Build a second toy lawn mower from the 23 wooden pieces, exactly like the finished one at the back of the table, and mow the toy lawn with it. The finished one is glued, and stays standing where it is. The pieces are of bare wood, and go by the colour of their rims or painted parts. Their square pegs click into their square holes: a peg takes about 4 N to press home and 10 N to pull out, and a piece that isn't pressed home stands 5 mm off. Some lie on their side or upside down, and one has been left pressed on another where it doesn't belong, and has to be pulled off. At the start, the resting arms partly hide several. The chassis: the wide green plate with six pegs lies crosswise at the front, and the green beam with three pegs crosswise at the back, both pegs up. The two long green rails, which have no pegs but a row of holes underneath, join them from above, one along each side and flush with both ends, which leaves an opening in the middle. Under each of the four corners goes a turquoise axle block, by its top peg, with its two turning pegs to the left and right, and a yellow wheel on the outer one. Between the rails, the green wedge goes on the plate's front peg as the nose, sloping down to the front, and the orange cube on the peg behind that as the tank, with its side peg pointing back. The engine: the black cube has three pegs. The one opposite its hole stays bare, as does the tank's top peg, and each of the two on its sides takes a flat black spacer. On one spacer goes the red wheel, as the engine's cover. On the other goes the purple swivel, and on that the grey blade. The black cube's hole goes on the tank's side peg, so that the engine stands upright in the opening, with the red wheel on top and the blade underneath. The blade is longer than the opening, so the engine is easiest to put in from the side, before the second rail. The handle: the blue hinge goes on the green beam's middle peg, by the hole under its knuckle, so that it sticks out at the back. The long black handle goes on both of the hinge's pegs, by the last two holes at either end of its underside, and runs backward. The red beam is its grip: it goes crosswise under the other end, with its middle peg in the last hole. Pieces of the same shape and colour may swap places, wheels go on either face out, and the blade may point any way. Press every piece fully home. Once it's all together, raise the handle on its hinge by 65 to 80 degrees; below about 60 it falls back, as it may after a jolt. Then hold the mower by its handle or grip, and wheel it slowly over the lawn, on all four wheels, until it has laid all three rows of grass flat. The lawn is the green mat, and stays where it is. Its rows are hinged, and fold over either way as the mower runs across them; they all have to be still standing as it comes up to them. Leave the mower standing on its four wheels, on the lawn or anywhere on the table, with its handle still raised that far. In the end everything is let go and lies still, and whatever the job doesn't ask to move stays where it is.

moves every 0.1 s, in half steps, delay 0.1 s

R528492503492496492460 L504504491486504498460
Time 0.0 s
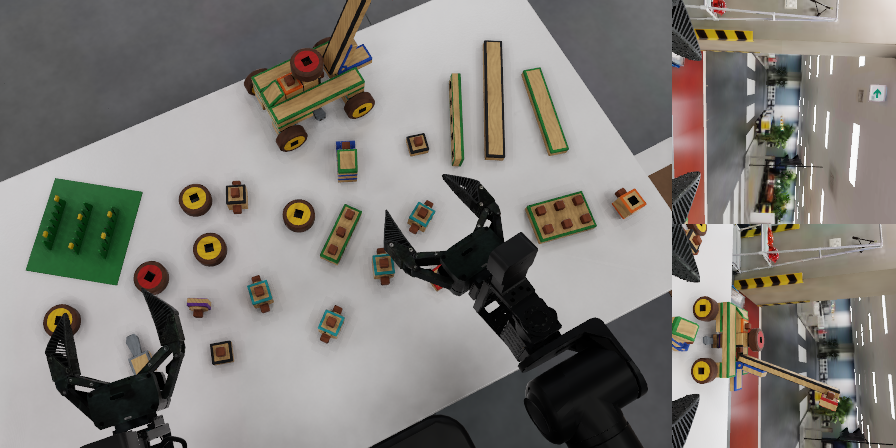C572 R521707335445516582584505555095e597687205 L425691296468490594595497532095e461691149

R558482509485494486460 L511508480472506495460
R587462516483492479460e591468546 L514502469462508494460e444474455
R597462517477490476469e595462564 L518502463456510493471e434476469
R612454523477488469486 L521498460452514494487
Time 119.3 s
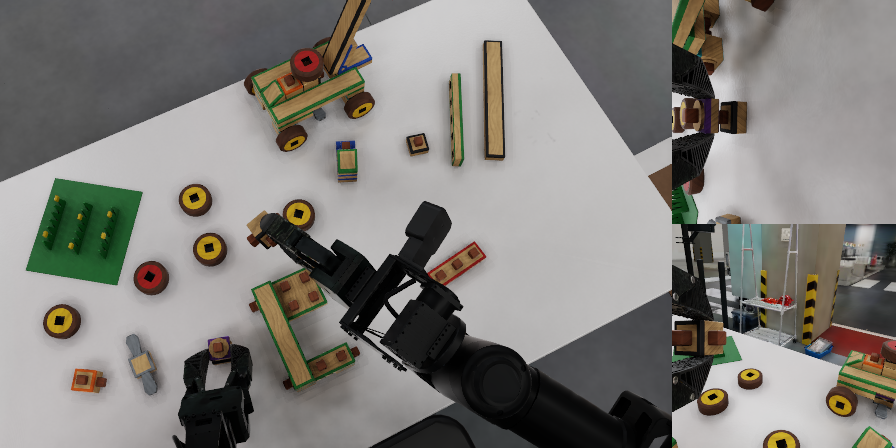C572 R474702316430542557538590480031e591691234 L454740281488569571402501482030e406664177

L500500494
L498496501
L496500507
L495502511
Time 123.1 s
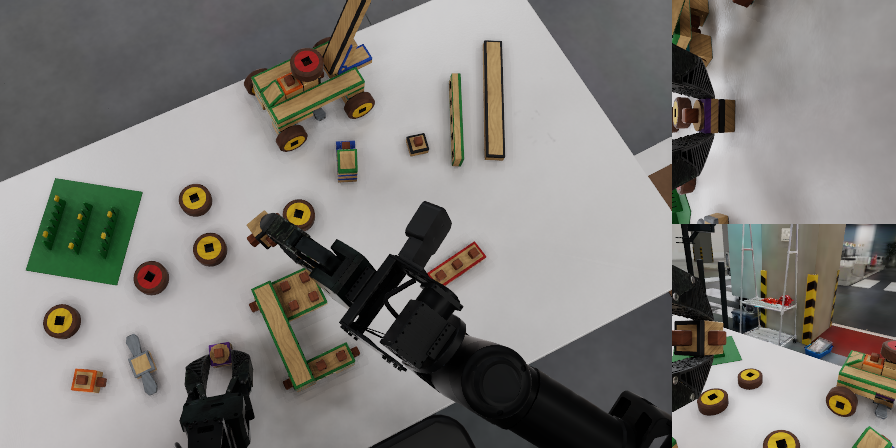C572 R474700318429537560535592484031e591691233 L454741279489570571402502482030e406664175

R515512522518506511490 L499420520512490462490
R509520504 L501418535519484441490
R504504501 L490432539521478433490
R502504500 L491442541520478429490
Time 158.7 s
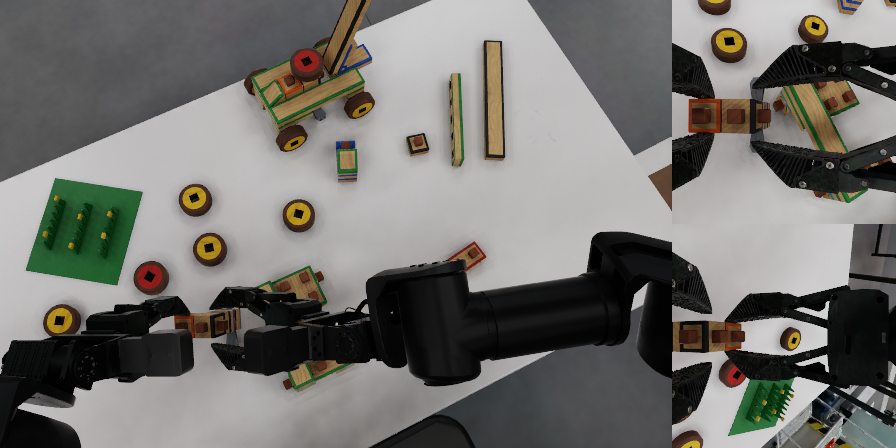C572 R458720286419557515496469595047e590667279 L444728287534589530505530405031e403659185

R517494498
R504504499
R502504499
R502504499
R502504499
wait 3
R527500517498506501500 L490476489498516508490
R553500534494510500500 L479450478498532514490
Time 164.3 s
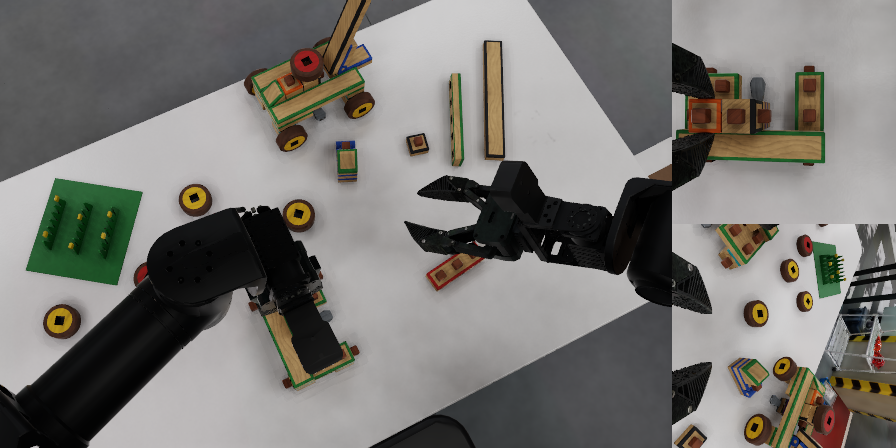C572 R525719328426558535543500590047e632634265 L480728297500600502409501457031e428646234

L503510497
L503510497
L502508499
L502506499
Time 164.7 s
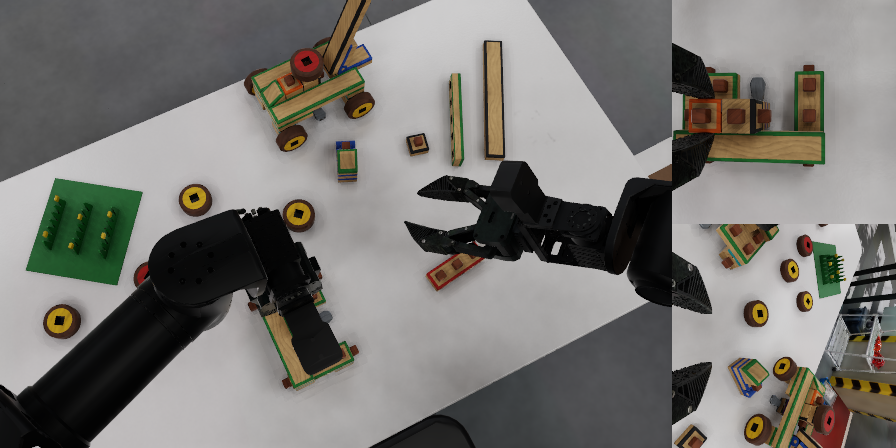C572 R525719328426558535543500590047e632634265 L480729297500600502410501457031e428647234

L503504497
L503502497
L503502497
L502502499
L502502499
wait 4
L500500500500498498490
L498502500
L499506498
L499508498
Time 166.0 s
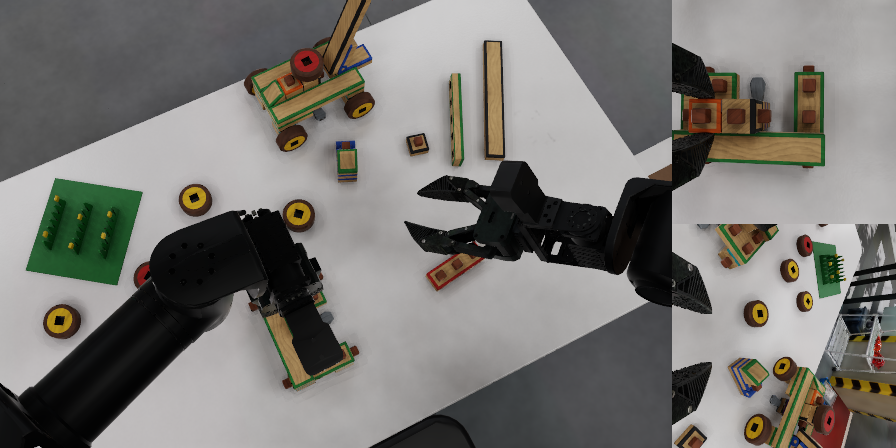C572 R525719328426558535543500590047e632634265 L481729297501600502410501457031e428647233

L499508498
L499510498
L497512495
L497512495
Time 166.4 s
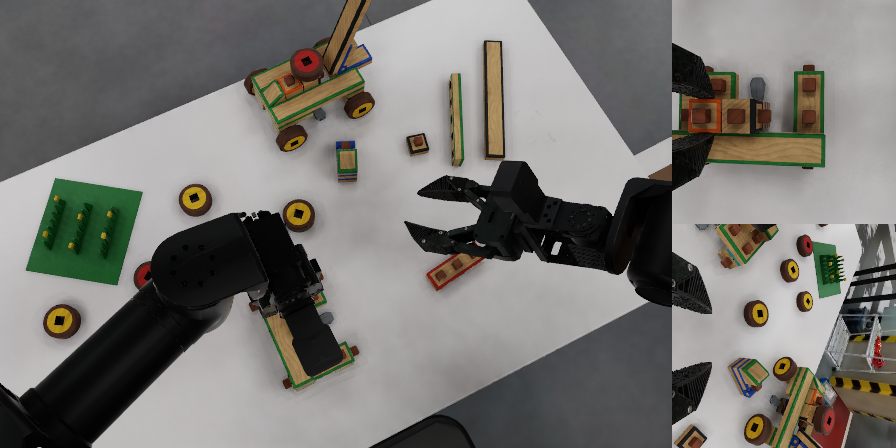C572 R525719328426558535543500590047e632634265 L481730297501600502410502457031e428647233

L497512497
L500500500
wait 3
L498502500500500500515
L500502500500500500515
L498500500500500500513
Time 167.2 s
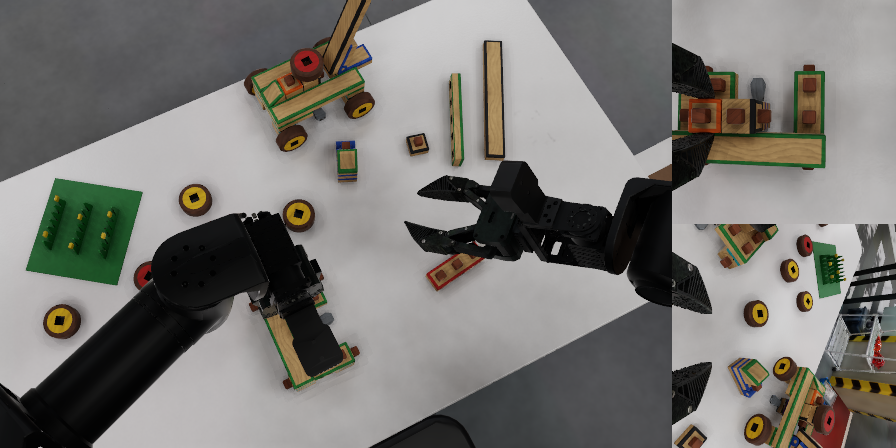C572 R525719328426558535543500590047e632634265 L481731297501600502410501457039e428648233

L500498502500500500506
L500488502
L500478502
L500456502
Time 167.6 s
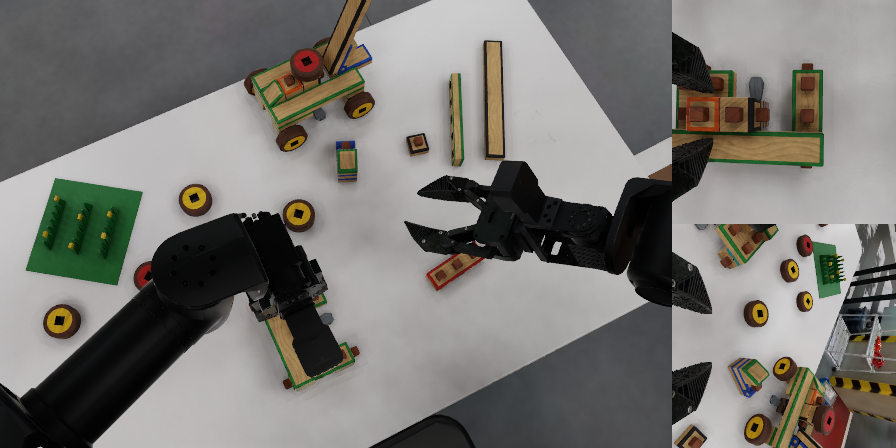C572 R525719328426558535543500590047e632634265 L481729296501600501410501457044e428647233

L497440503
L497456505
L497482505
L496498501
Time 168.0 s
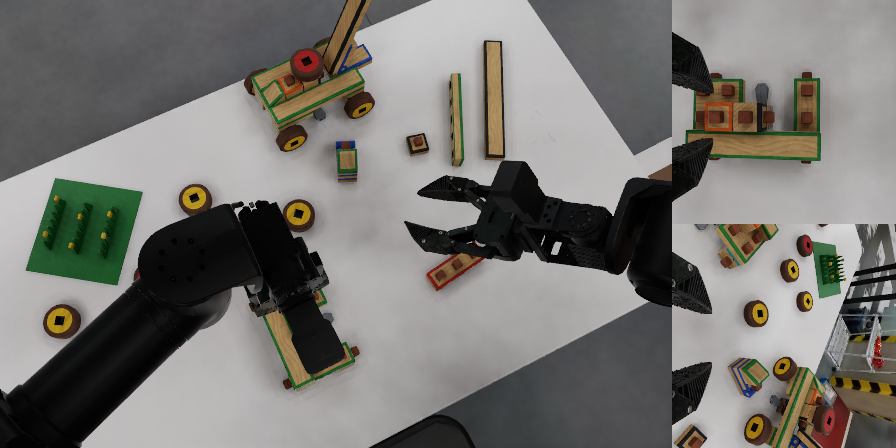C572 R525719328426558535543500590047e632635265 L481722297501600502410502457044e425644232

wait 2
R484512513502518500500 L472478495503488495500
R471524524504538501500 L449456489505478487500
R452532517501550504500 L419444485507462479500
R446536519502558507500 L410442481511452474500
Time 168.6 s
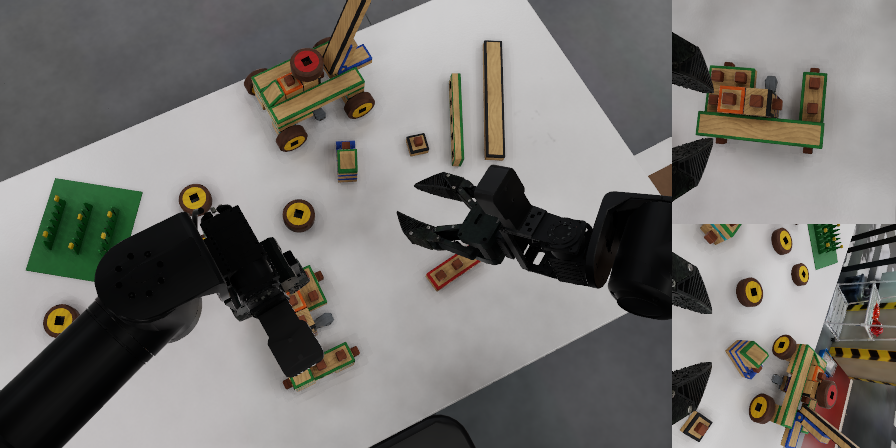C572 R522723334438556554564497577047e627645265 L472715295508600505418510444044e415643222

R437540521502566507500 L389454475512442468500
R432546522502570507500 L381464472513438464500
R430544521502568509500 L372486469514434462500
R432538524502564509500 L372500469514432462500
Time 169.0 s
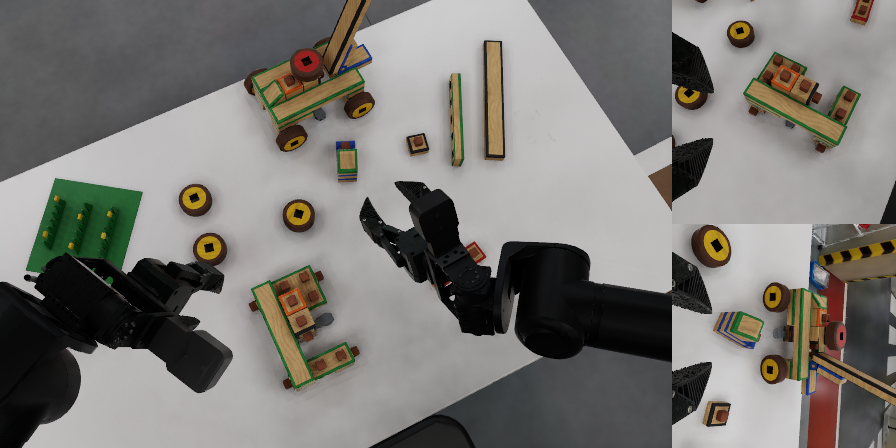C572 R512731340471552580593497536047e609668263 L448707290527593523455534417044e400642197

R439534521502554507500 L370524467511434464500
R443530520502546507500e356572467 L372536469511434466500
R466518512501526504500e414540474 L382556468508440469500
R483506502497510503500 L392568470507446473500
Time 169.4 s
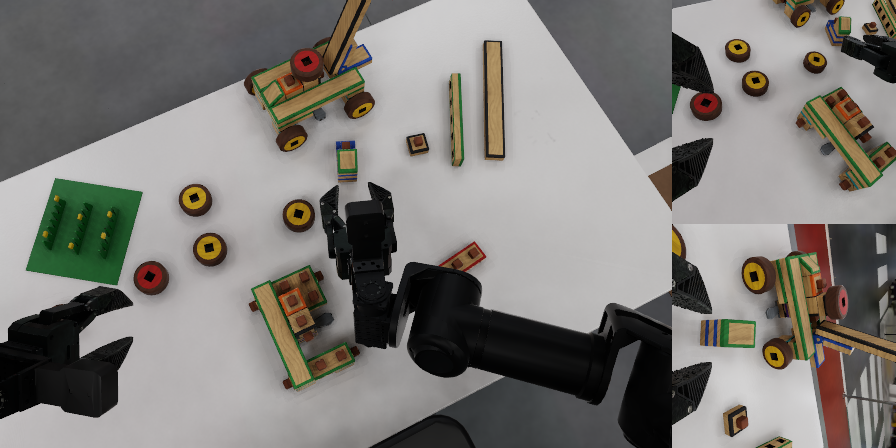C572 R502736343495550586600500506047e587683259 L423712285534582547506547412044e395640174

R503500503 L416570474505460479500
L428566475502470484500
L462540486500486492500
L484518492e503512495
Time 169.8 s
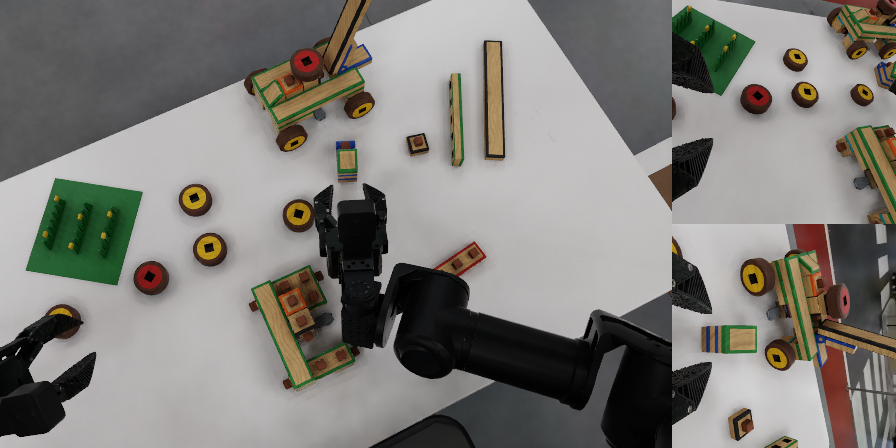C572 R502736344496550586600500504047e584685258 L409724281532576556531547418044e395640167

Le503510497
hold
L504502501
hold
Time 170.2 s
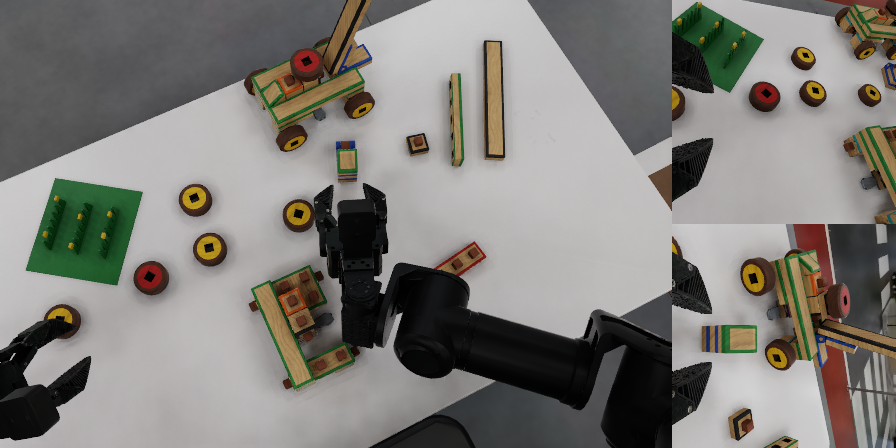C572 R503737344496551586600500504047e584685258 L409724281532576556531548418044e395641166

hold
hold
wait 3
R499512518502498500500
R501522535
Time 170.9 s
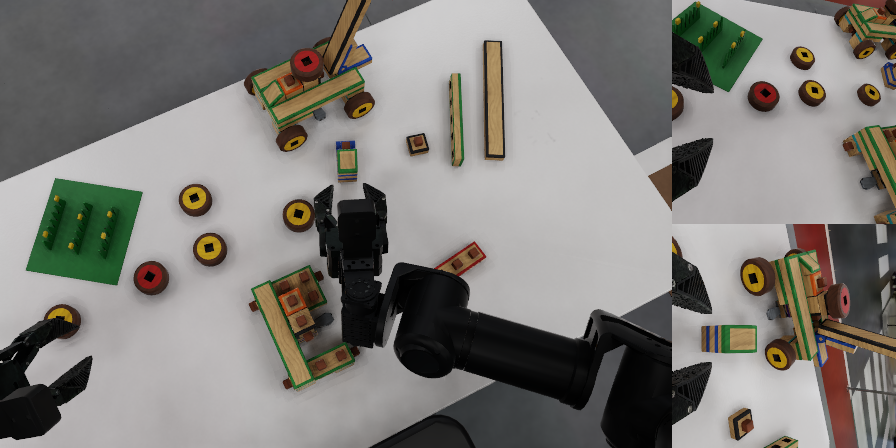C572 R502737345495550586600500505047e583685258 L409724282532576556531548418044e395641166

R505526547
R500524549
R499516537
R498510524
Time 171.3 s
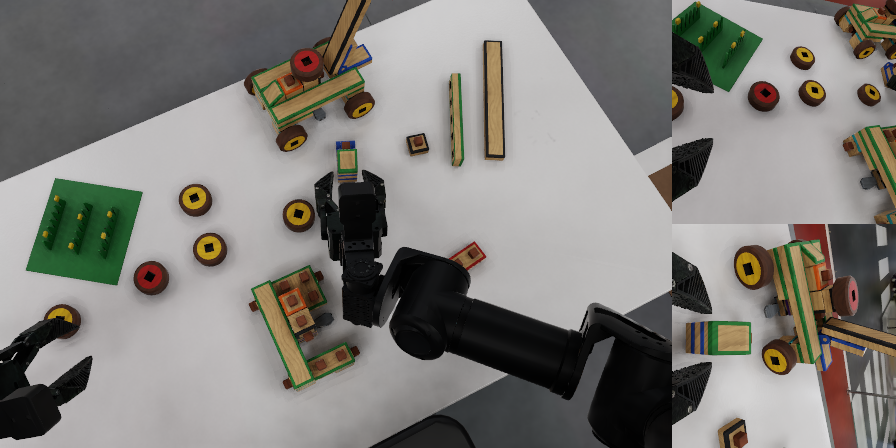C572 R503743353496550586600500505047e580684260 L409724282532576556531548418044e396641166

R497504514
R500500508
R499498504502500500460
R500498502502500500460
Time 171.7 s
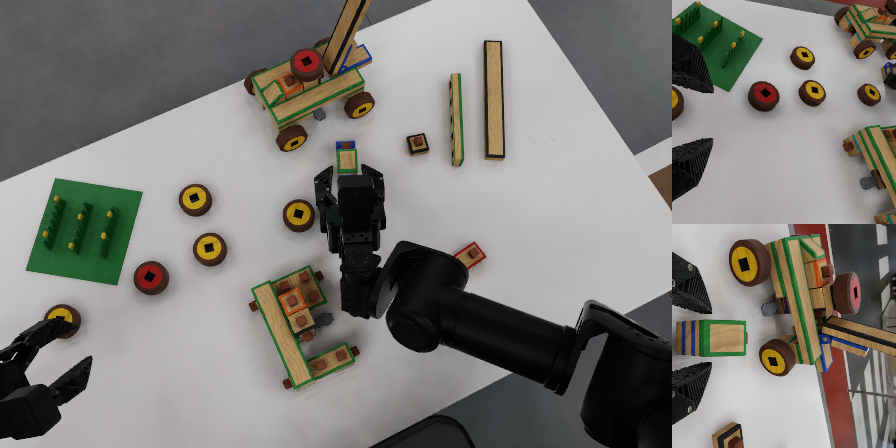C572 R502743355496550587600500505040e578684261 L409724282532576556531548418044e396641166

R500500502502500500460
R498500500500500500470
R498500500500500500470
R498498500500500500470
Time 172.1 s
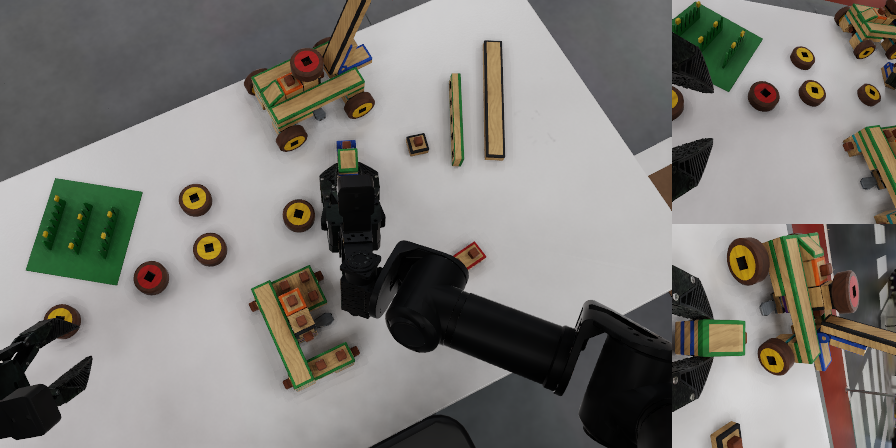C572 R502743355496550587600500505031e579684261 L409724282532576556531548418044e396641166

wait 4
R498466500505494497490 L514492508500486484500
R495434497510488492490 L527484517498472467500
R472412489525470484490 L536480522497462454500
R452408477536456474490 L539478525497456446500
R434418460540448467490 L543478524497452441500
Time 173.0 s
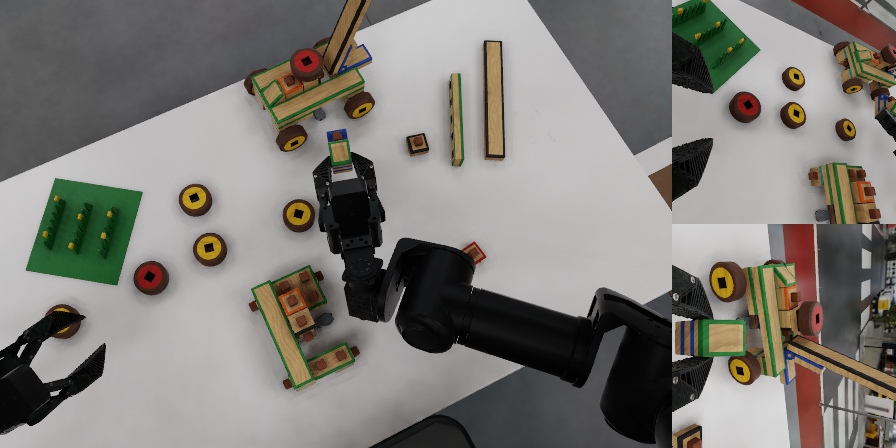C572 R497728353484537592597487522031e585680265 L416719286539565565564531430044e396642165

R423422455544444466490 L542478523495450439500
R414434449544442466490e520474526 L543476524496450437500
R416446449544444466490e514474526 L543478524496448437500
R418458450544446466490 L545480524496450437500
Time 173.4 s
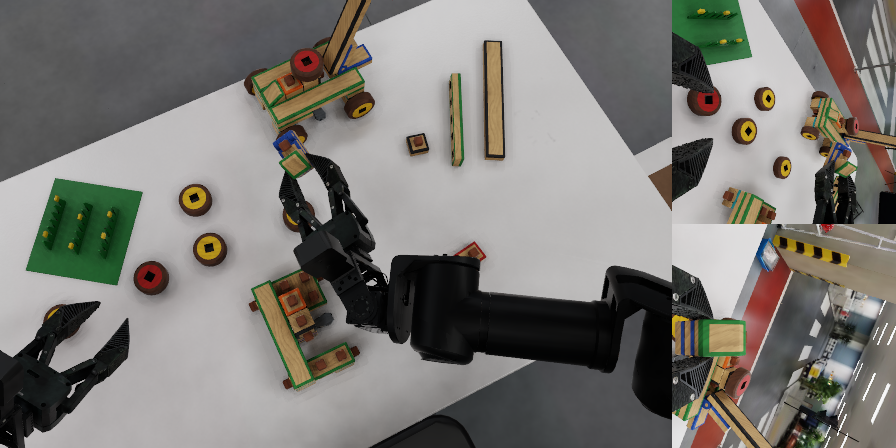C572 R480714343453516587574454548031e590675271 L424714292538549579592493461044e397645164

R419464452544444466490 L547478525496450437500
R421474455544444466490 L545478524498450437500
R422480457546446466490 L548476523498450437500
R429490461543448468490 L548480523496450437500
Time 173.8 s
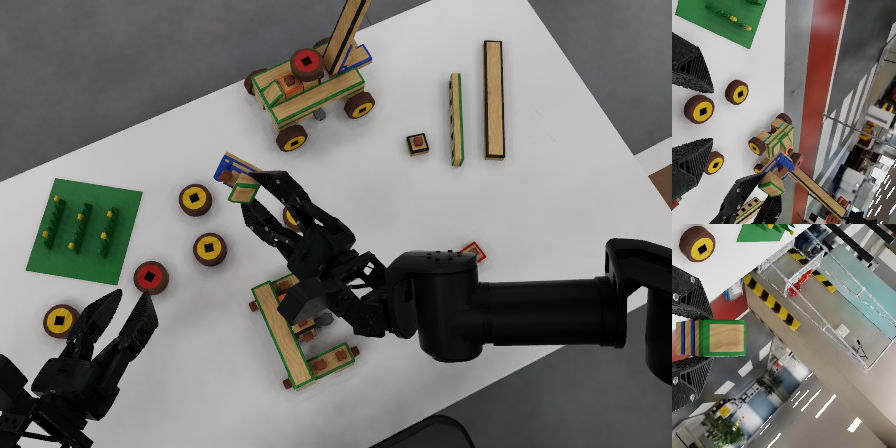C572 R463707333424506565538423552031e589668278 L433709298525536590586450496044e400651163

R433494462541450469490 L550476523496450435500e536568497
R443500471536458472490e479476526 L550478523496450435500e548582500
R445500473531466477490e472482520 L548476523496448435500
R469500486516482487490 L546476522498450437500
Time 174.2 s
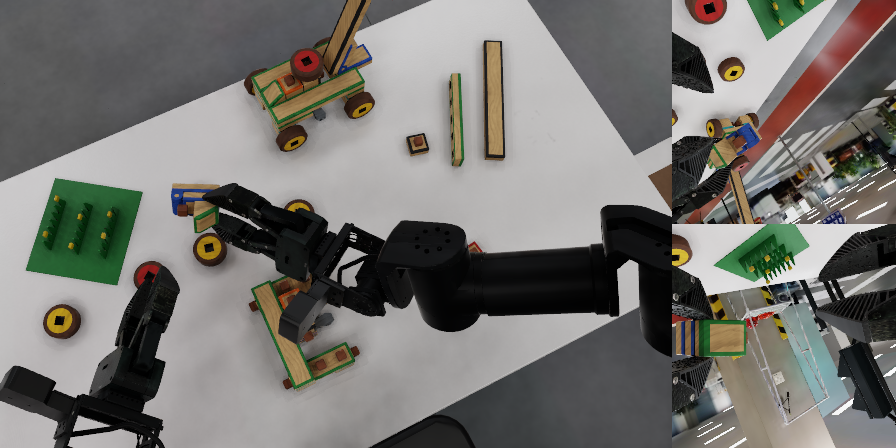C572 R450707326409509540507407537031e586662283 L441704303505531595551418525044e409666164

R488498497505494497490 L548476523499454438500
L542480521497460448500
L541482519497466456500
L524488512500482475500
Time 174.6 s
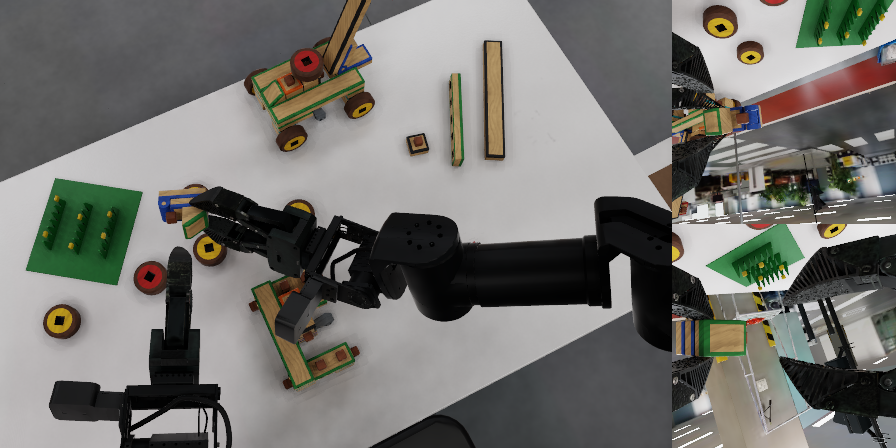C572 R448707326408510538505406535031e584661285 L449699307488534593509407535044e422681169

L512498503500496492500
L496504499
L496504499
L496504499
L496504499
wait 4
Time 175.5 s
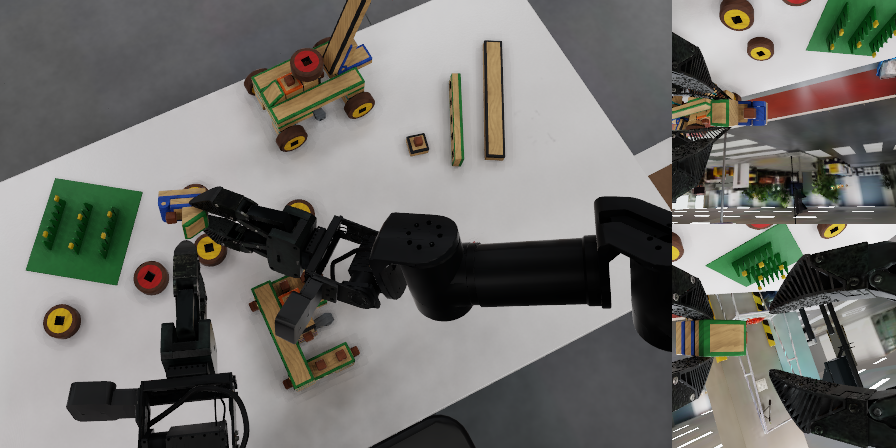C572 R448707326408509537505406535031e584661285 L450699308488534593504406535044e427684172

hold
L498506508
L496512517500498500500
L495512536
L496512548
L495508542
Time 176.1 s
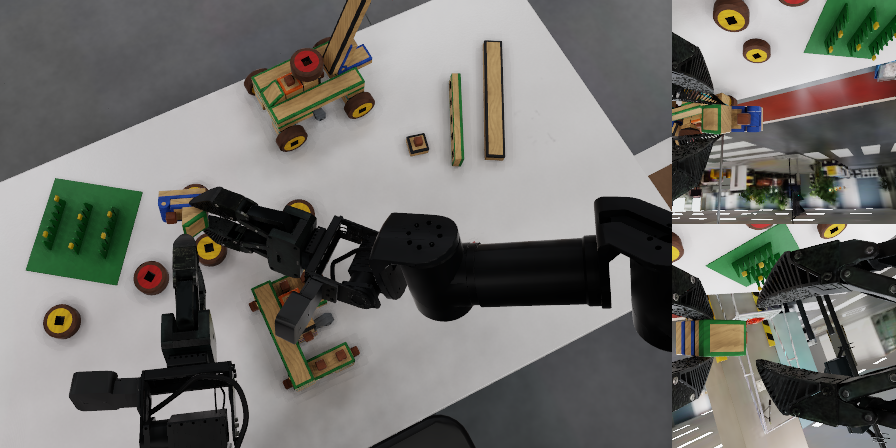C572 R448707325408509537505406535031e584661285 L449703313487535593504407536044e428685175

L497504528
L500500516
L501498511
L502496507502500499460
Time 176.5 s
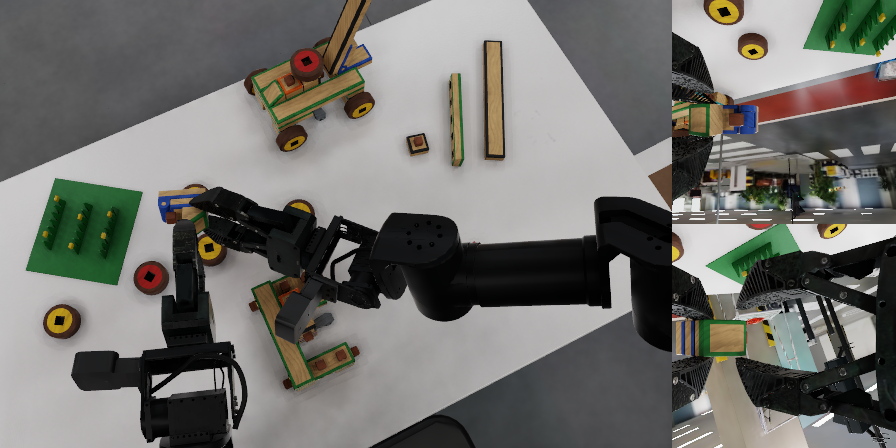C572 R448707325408509537505406535031e584661285 L448704317486535593504407536044e429686178

L503496505502500499460
L503496503500500500464
L502498500500500500470
L502498500500500500470
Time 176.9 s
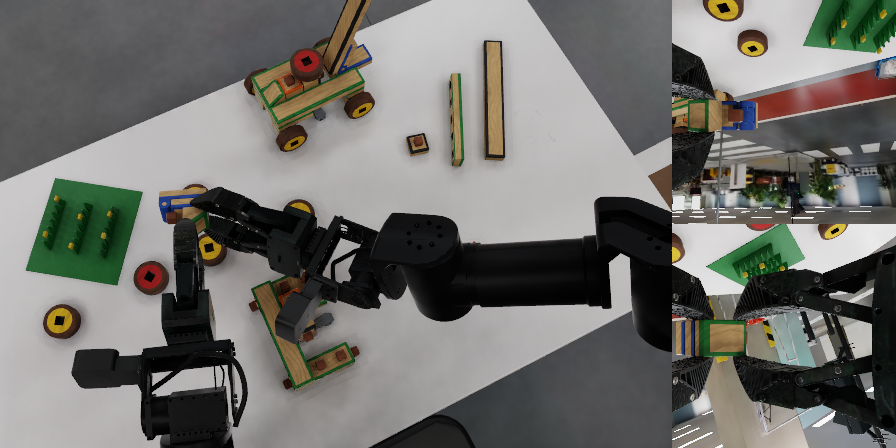C572 R449707326408510538504406535031e584661285 L448703317486534593504406535030e429686178

L502500500500500498470
hold
hold
hold
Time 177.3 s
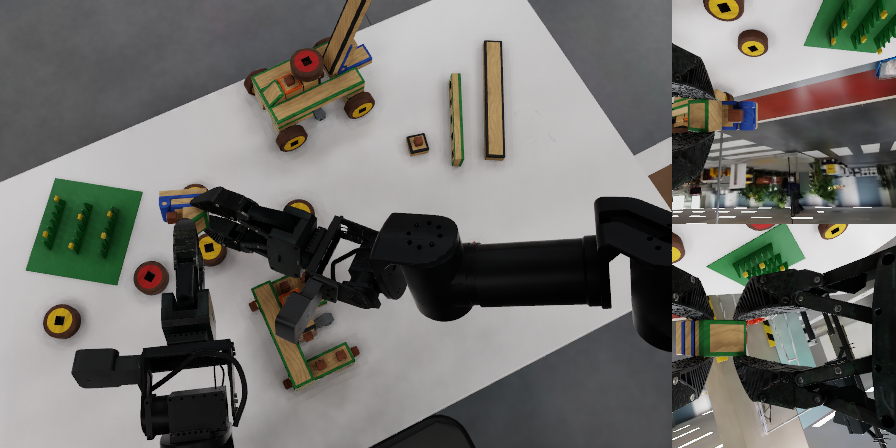C572 R449707326408510538504406535031e584661285 L448703317486534593503406535030e429686178

hold
L501498496
L502496490
L503494486500500502490
L506494485499500506490
R504502507 L508496484499500506490
R506506510 L510496484498498501490
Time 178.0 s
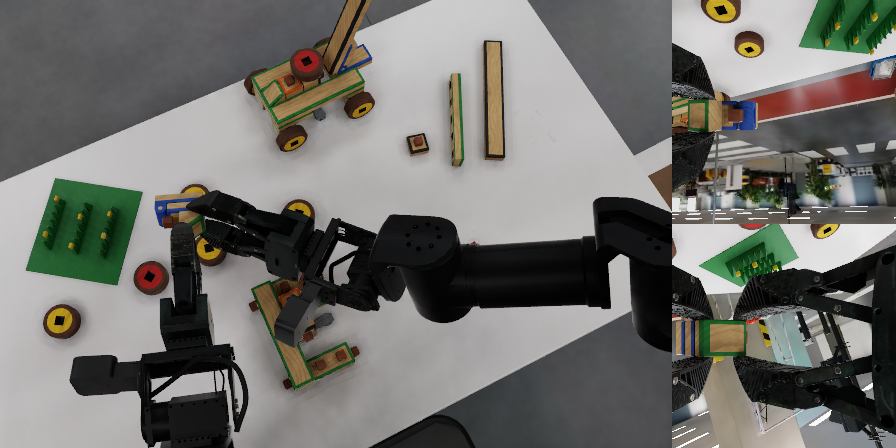C572 R447706323407508536505407535031e584662285 L447702315484534593505407535031e430686177

R509508515 L513496483497496497490
R509508521501506496490 L513496483497494495490
R512508526501506496490 L515494483499496496490
R515510531501508496490 L515494483500498500490
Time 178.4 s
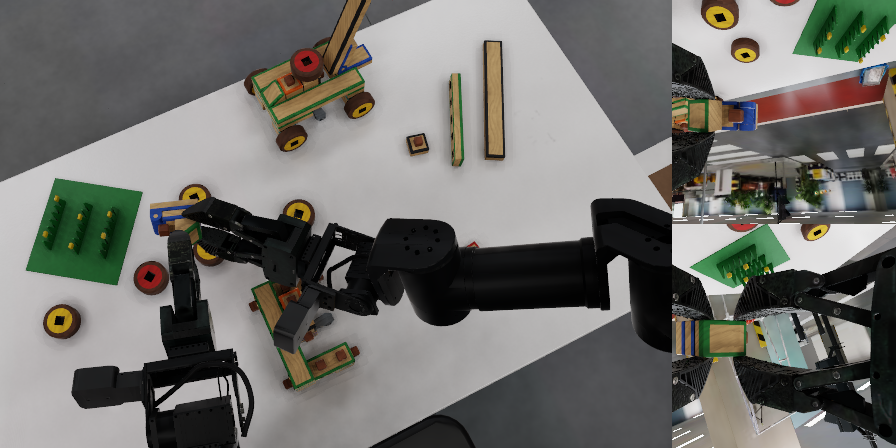C572 R446705320406508534505407536031e584662285 L446701312479536591502407537031e431687177

R516510533501508496490 L512496486499500504490
R519512538503508497490 L507496487499498504490
R519512538503508497490 L504496485500494502490
R519512538501510494490 L500496484498492501490
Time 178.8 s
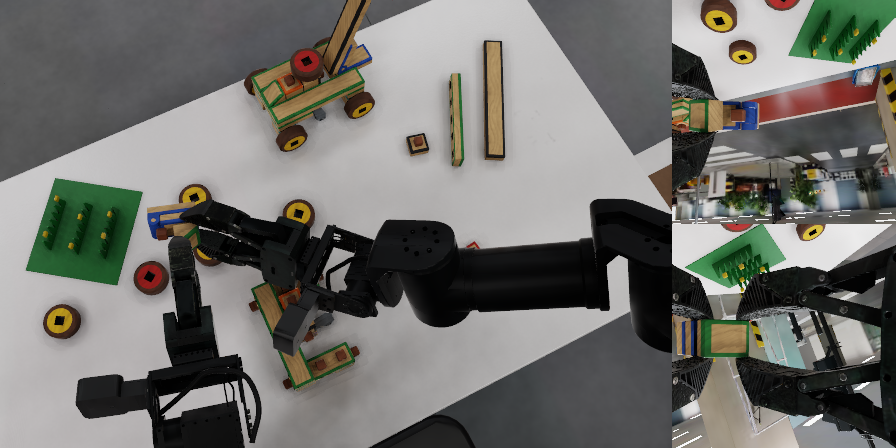C572 R446705320406508533505407536031e584662285 L447700310476536590503407538031e432687176

R517514537501510494490 L499498487498494500490
R502502507 L499496496
hold
hold
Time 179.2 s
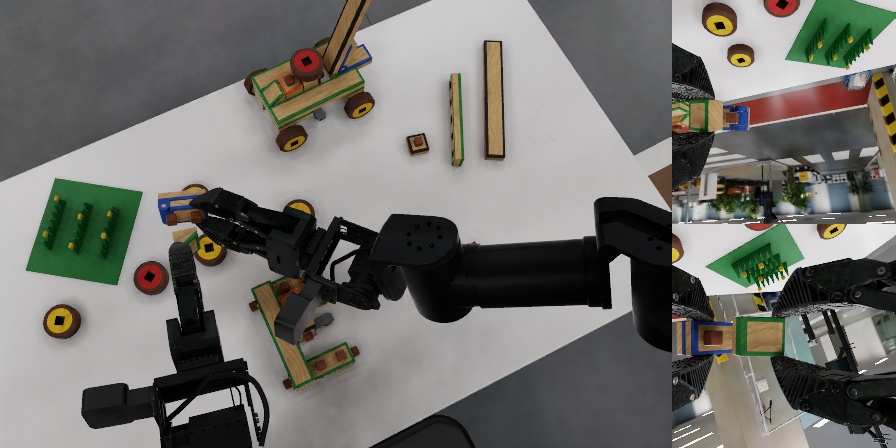C572 R448707325408510538504406535031e585662284 L447700308474537589502408539031e433688176

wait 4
R532512498487506503490
R565526496472512505490
R602542497457520507490
R617542495446526509490
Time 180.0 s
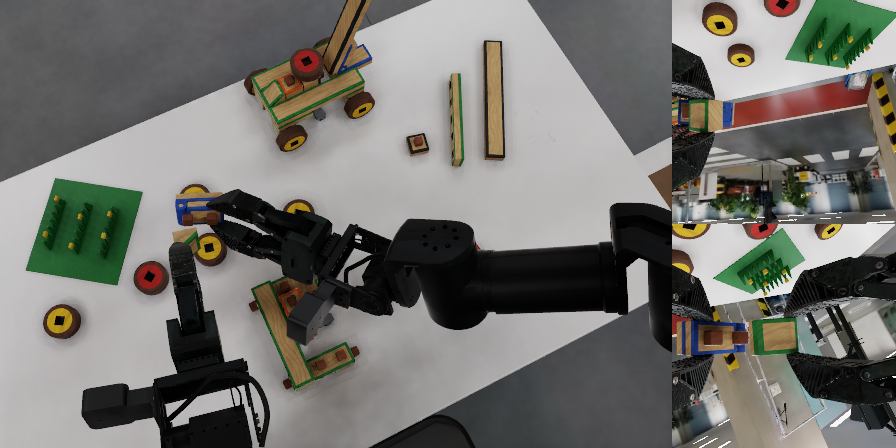C572 R459711325411514543511415551031e593661282 L447700308474537589502408539031e433688176

R630542492442528510490
R636538492440530509490
R642542493440530507490
R638540492444528508490e591464451
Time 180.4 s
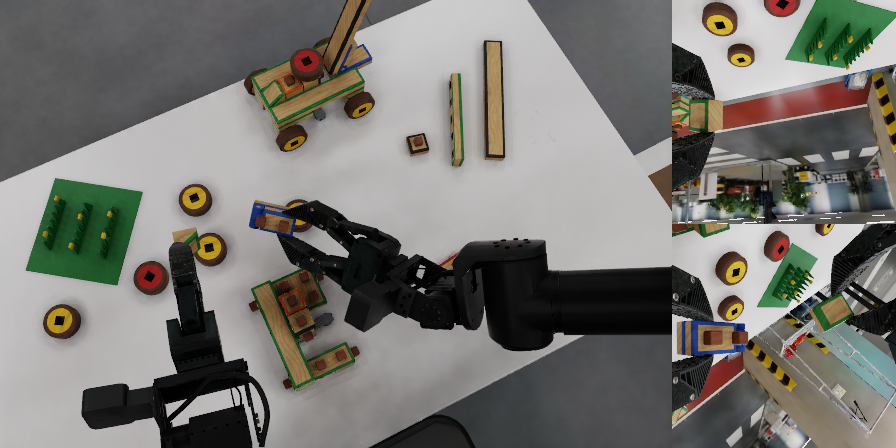C572 R485719323419529551530445578031e611657274 L447700308474537589502408539031e433688176

R638546494444528508490e580462453
R638554492444528508490
R628564494446528509490
R615572494447526507490
